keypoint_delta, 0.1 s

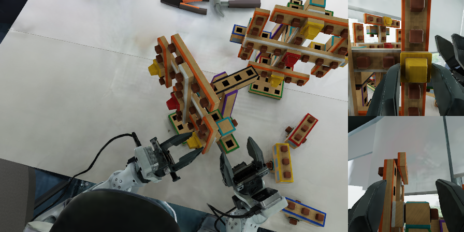R 120 467 124, -33 -75 58, 88 -2 48, 55. L 41 497 147, 84 -34 41, 44 0 -90, 30. Camera 687, 0 92 38, 100 0 0

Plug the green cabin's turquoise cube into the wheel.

R504499496500499504509503506 L500500500487500527513500472
